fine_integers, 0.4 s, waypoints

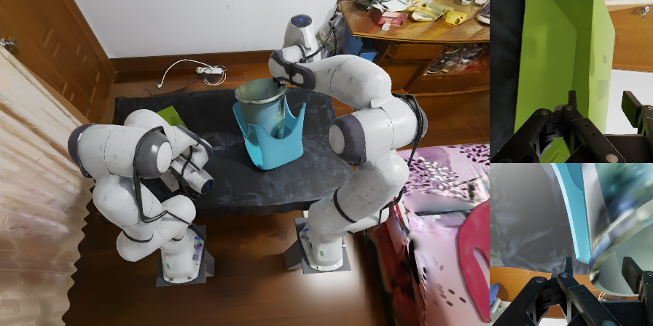R 620 -201 1024, 19 -3 -98, -5 100 -4, 56. L 406 381 841, 69 64 -34, 25 22 94, 52. Camera -197 42 1842, 46 -3 -89, -7 -100 0
61991,-20060,102424,-740,29471,-543,5599,40570,38131,84139,9091,20640,14561,5205

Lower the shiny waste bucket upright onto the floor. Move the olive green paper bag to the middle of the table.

62119,-20177,99679,-796,29298,-511,5572,42661,39859,82719,9307,21045,14502,5244
